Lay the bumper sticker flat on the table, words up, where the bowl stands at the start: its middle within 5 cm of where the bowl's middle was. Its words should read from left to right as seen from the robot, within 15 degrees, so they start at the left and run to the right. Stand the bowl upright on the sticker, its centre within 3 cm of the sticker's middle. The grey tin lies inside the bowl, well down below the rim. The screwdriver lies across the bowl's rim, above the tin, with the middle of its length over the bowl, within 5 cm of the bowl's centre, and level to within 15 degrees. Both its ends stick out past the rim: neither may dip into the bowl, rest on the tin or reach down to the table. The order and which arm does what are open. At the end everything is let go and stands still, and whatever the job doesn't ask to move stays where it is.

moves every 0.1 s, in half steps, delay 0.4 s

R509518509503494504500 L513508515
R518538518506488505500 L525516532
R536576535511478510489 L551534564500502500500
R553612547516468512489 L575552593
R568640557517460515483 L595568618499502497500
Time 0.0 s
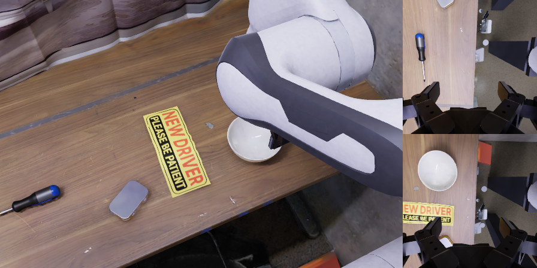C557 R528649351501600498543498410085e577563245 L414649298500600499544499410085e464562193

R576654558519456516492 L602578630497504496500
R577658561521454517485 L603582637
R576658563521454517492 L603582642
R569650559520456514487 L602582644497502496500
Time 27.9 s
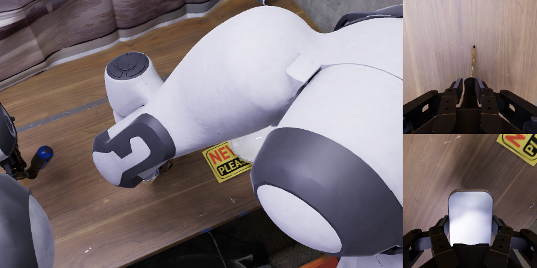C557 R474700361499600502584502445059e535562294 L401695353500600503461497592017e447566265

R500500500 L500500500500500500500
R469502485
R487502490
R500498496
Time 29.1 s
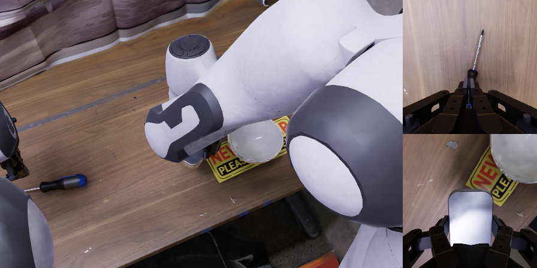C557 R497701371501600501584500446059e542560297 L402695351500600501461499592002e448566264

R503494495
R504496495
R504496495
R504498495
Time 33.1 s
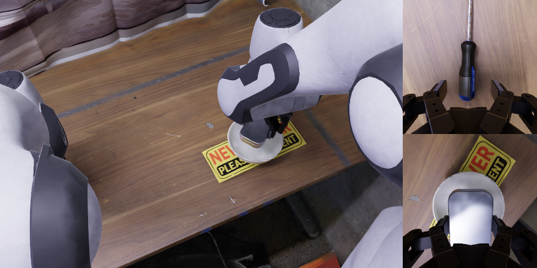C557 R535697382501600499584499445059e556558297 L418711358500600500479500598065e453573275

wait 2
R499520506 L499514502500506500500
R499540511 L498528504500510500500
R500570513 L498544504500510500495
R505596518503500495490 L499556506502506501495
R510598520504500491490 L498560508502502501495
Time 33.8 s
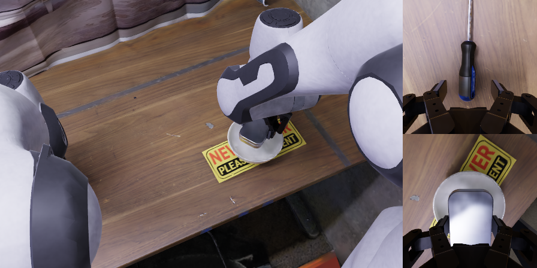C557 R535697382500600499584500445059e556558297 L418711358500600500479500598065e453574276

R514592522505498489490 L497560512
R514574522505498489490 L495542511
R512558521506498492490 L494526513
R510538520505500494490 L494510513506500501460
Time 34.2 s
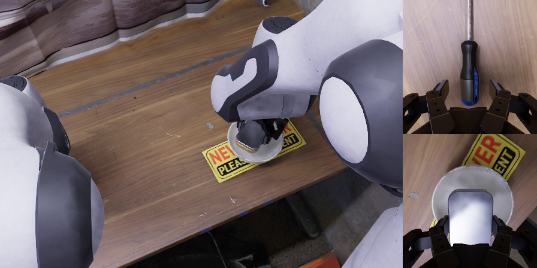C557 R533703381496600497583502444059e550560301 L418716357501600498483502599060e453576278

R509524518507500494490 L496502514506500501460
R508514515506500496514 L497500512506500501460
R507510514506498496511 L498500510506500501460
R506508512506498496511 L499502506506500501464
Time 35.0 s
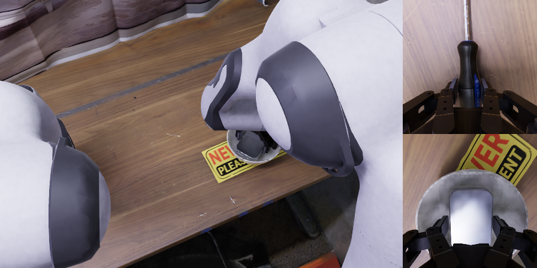C557 R534715382499600497583499445068e540565309 L418722359501600499484501599032e453580282

R532370506 L501378494
R577374510498504504505 L502348490
R616392513497506507505 L507336481
R652426517497506507506 L510360474
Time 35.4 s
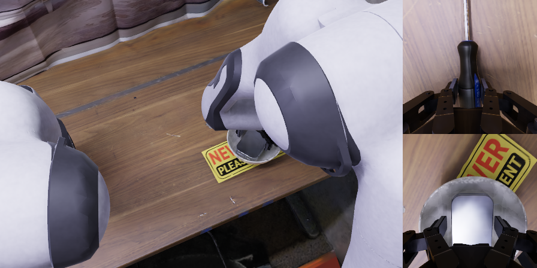C557 R535713385501600500584499446070e541565308 L417721360500600501484499599032e452579281

R672454520494502504500 L510392469494496499490
R679468525496500500505 L510436465494496499490
R678476531494498499500 L508468464493496501490
R673478536 L507488466493496501490
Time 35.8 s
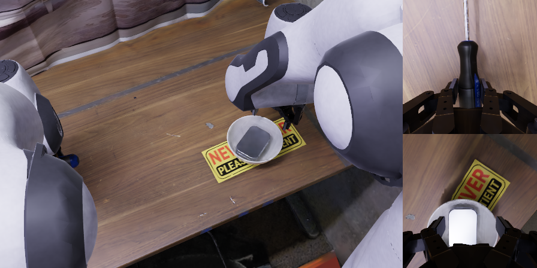C557 R547698391502600502584500445075e552560302 L416704363500600503485497599032e452572274

R673482542494498499500 L506494468492496503490
R667486544493500497500 L506492469492496503490
R661488543494500495500 L504490473492496503490
R628492534491498496505 L504488478495496502490
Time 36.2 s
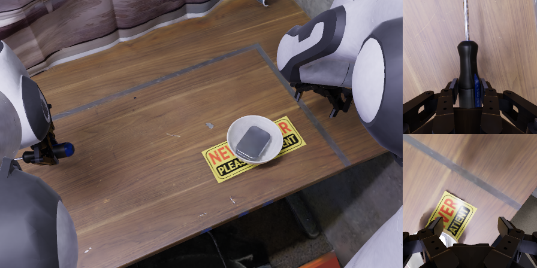C557 R574692395499600502583502444080e559559302 L417694363501600504485497599032e451568267

R595496528493498497505 L503488484
R550502517492498498500 L502490490
R520504509494498499500 L501494494
R502504501493500501500
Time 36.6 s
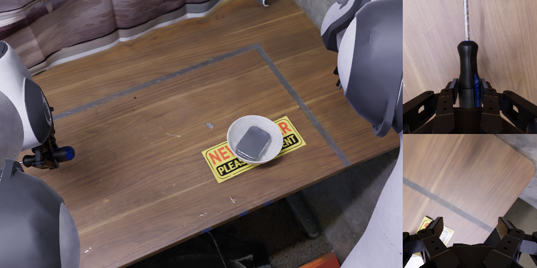C557 R599689402500600503583502444081e559562309 L417694360500600501485499599032e451567267

R496502498495500502500
R498500495495500502500 L499504502
R499498493 L500504504
R501498494 L500504504
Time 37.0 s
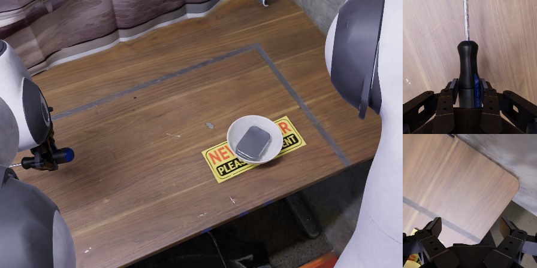C557 R609688405502600502583500445085e558565315 L418693358500600500483500599032e451566265

R502498496 L500504504
R504498497 L498504504
L498504504
L498504504
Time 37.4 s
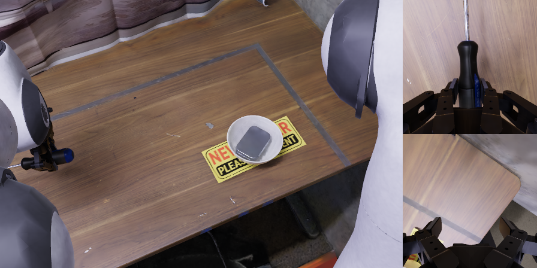C557 R608689405501600500584499445085e557565316 L418693358500600500483500599032e451566264

L498504504
L498504504
L497504505
L497502505
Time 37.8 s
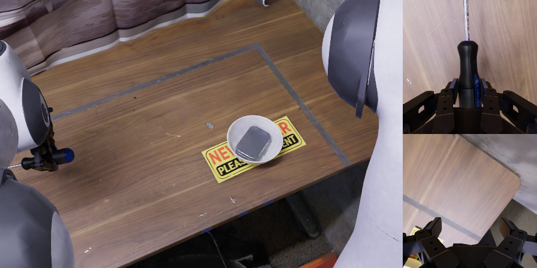C557 R608689404500600500584500445085e558565316 L418693358500600500483500599032e451566264

L497502505
L499500506
L499498506
L499498506
L499498506
L498500504
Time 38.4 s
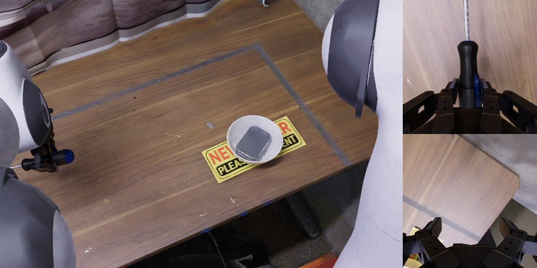C557 R608689404500600500583499445085e558565316 L418693358500600500483500599032e451566265

hold
hold
hold
hold
hold
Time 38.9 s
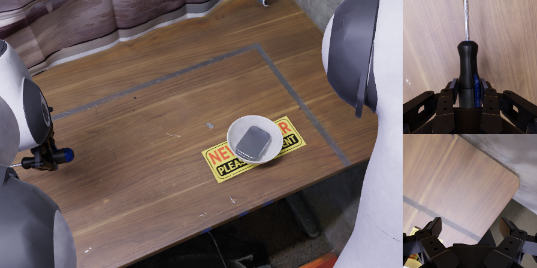C557 R608689404501600500583499445085e558565316 L418693359500600500483500599032e451566265

L524500505501504498490
L548500507501506498490
L593500513499514497490
L631498518499518497490
L661496521499522497490
L678494522499522497490
L678492522499524497490
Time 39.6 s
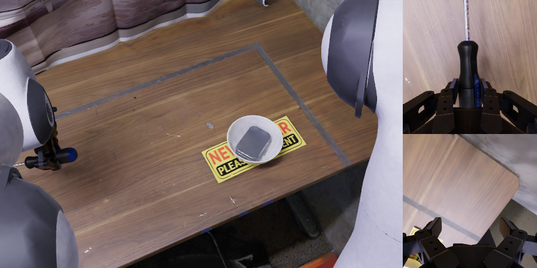C557 R608688404501600500584499445085e557565316 L421693359500600500486500599032e452566265

L674492521498524499490
L667494522498524499490
L665498521497524501490
L665500521496524500490
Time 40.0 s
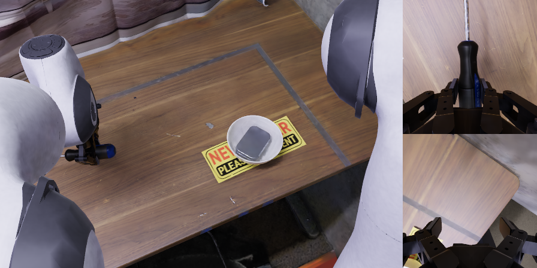C557 R608688404501600500584499445085e557565316 L440694363502600500496500600032e456566265

L666500523496524500490
L668500524495524502490
L667498526495524502490
L669498527495524502490
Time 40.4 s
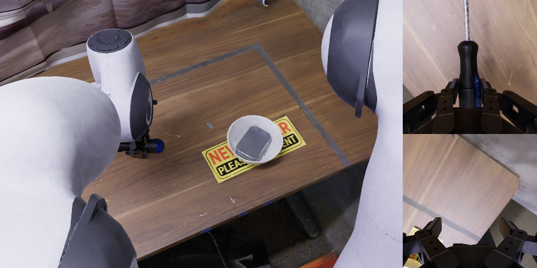C557 R608688404501600500584499445085e557565316 L471693367504600502511498599032e464568265

L668498529495524502490
L669500531495524502490
L668500533495524502490
L667500535496524503490
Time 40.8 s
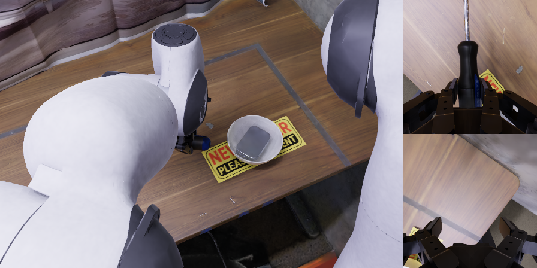C557 R608688404501600500584499445085e557565316 L498693370505600501524498597032e472572268

L668500538496524503490
L632526534496518503490
L597552533497514505490
L549562528497506505490
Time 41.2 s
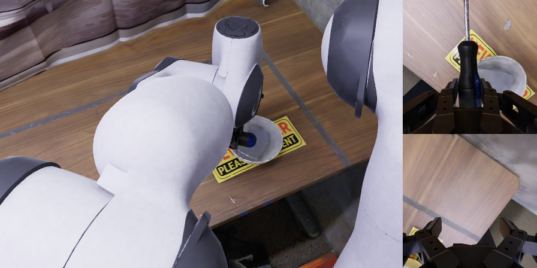C557 R608688404501600500584499445085e557565316 L524693373507600499537498593032e480579273

L518560522497502505490
L503542517
L500524513
L501504512
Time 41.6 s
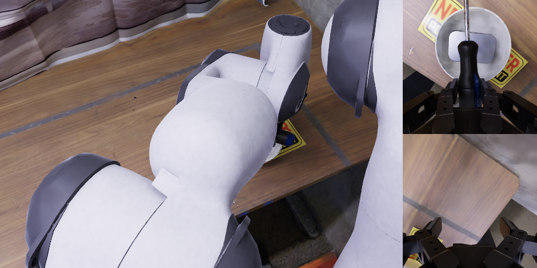C557 R608688404501600499584499445085e557565316 L545697376508600498546498589032e488590278

L502496510
L501496507501500503514
L500496504499500502509
L500494504499500502521
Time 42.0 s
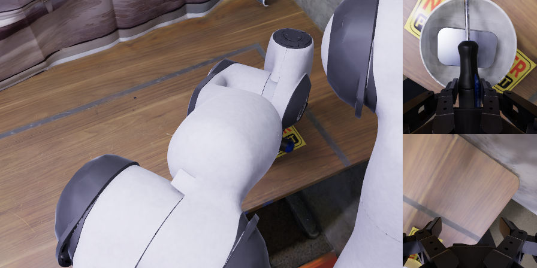C557 R608689404501600499584499445085e557565316 L546706377506600497547500588032e491596282

L498494504499500502514
L499472502499500502513
L496452498499500502505
L484416483499500502515
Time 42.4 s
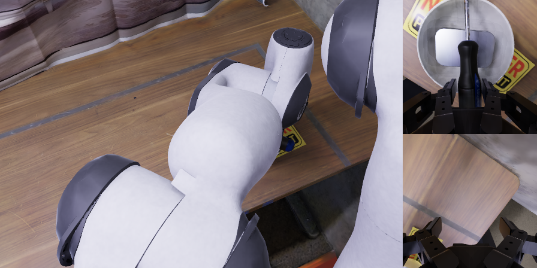C557 R608689404501600499584499445085e557565316 L546706378506600497547499588041e491597282

L470386466498500504510
L435382427498500504516
L406392391498498504509
L386418362496498503513
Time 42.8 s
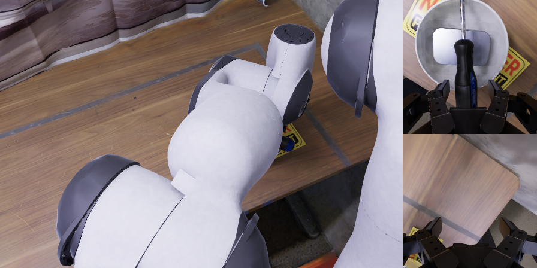C557 R608689404501600499584499445085e557565316 L547703379507600498547499588059e490596281

L380440348496500503506
L398460365499500502507
L418472384
L445484416
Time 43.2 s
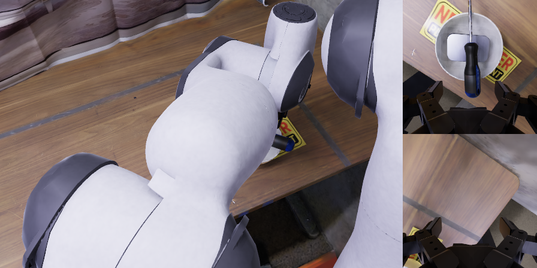C557 R608689404501600499584499445085e557565316 L542689375507600498547498588077e486586276

L466492442
L479498461
L485502471
L487502476
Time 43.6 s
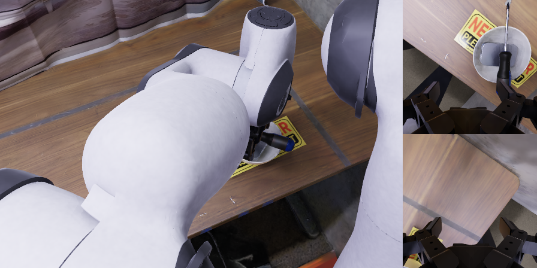C557 R608689404501600499584499445085e557565316 L530682362505600496545501589085e478573265

L486500478
L486498478
L487500481
L491502487
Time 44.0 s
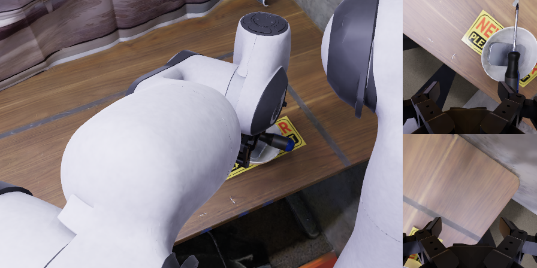C557 R608689404501600499584499445085e557565316 L528681358506600497545501589085e476570262

L494504493
hold
L503504504
L505502504
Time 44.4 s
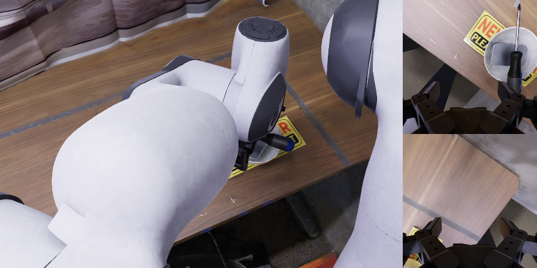C557 R608689404501600499584499445085e557565316 L527681356506600498546499589085e475568260

L504502506
L504502506
L504502506
L504502506
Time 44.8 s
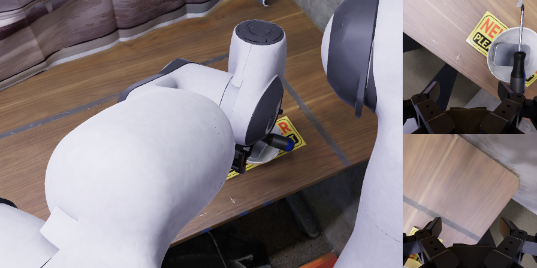C557 R608689404501600499584499445085e557565316 L526681355506600498546499589085e475568259

L504502506
L504502506
L504502506
L504502506
L502502505
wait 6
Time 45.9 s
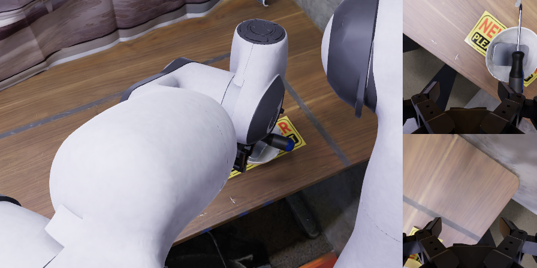C557 R608689404501600499584499445085e557565316 L527681356505600498546499589085e475568260

hold
hold
hold
hold
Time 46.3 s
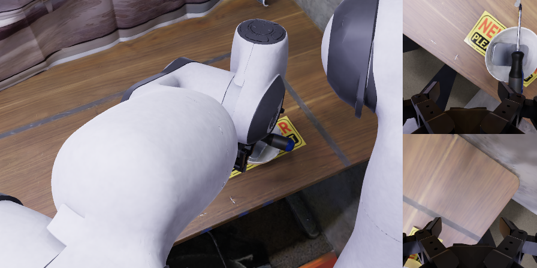C557 R608689404501600499584499445085e557565316 L527681356505600498546499589085e475568260

done
